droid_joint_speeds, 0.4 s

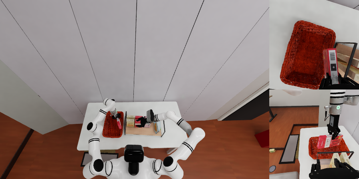R joints 55 56 -132 -88 -40 -55 115, 349 -46 327, 5 76 -65, 100 -5 2, 42. L joints -73 -84 -76 -47 -70 102 134, 437 151 234, 4 -13 -99, 28 -95 13, 19. Camera -67 15 1344, 62 -3 -78, -1 -100 3

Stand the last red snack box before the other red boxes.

[-0.86, -0.19, 0.51, -0.23, 0.48, -0.21, -0.56, 0.32, -0.22, 0.15, -0.24, 0.44, -0.22, 0.27, -0.54, 0.74]
